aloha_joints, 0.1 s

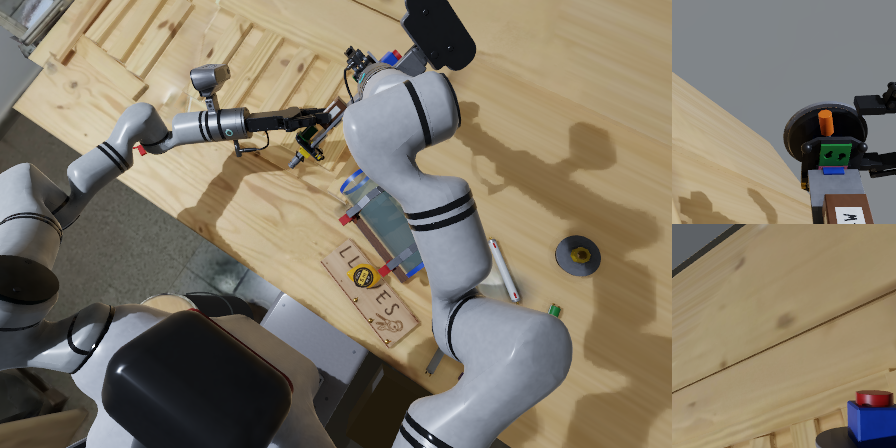R joints 93 96 -104 -53 -121 -73 248, 527 93 258, 51 43 -75, -9 -83 -55, 63. L joints -14 -84 111 69 19 50 -114, 451 150 193, 60 -80 -4, -53 -43 73, 30. Camera 228 -95 763, 11 19 -97, 54 -84 -10
[-0.246, -1.458, 1.932, 1.198, 0.332, 0.880, -1.997, 0.47, 1.627, 1.681, -1.807, -0.932, -2.118, -1.269, 4.321, 0.98]

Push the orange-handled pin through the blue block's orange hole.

[-0.246, -1.458, 1.932, 1.198, 0.332, 0.880, -1.997, 0.00, 1.635, 1.694, -1.812, -0.905, -2.123, -1.253, 4.310, 1.00]
